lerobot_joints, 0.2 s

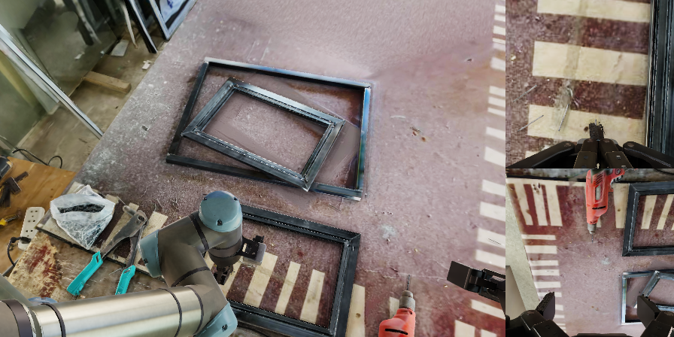R joints 45 -126 110 -96 -70 -41, 379 -319 428, 48 1 -88, -2 100 0, 87. L joints 51 -84 134 -140 -90 -134, 391 112 33, 0 0 -100, -100 -9 0, 0. Camera 87 -64 1011, 51 19 -84, 34 -94 0
{"right_j1.pos": 44.9, "right_j2.pos": -126.0, "right_j3.pos": 110.1, "right_j4.pos": -95.6, "right_j5.pos": -69.9, "right_j6.pos": -41.2, "right_grip.pos": 100, "left_j1.pos": 50.6, "left_j2.pos": -84.4, "left_j3.pos": 133.5, "left_j4.pos": -139.7, "left_j5.pos": -90.0, "left_j6.pos": -133.8, "left_grip.pos": 1}

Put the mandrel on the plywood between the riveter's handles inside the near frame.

{"right_j1.pos": 44.9, "right_j2.pos": -126.0, "right_j3.pos": 110.1, "right_j4.pos": -95.6, "right_j5.pos": -69.9, "right_j6.pos": -41.2, "right_grip.pos": 100, "left_j1.pos": 50.2, "left_j2.pos": -81.4, "left_j3.pos": 133.8, "left_j4.pos": -142.9, "left_j5.pos": -89.9, "left_j6.pos": -134.2, "left_grip.pos": 18}
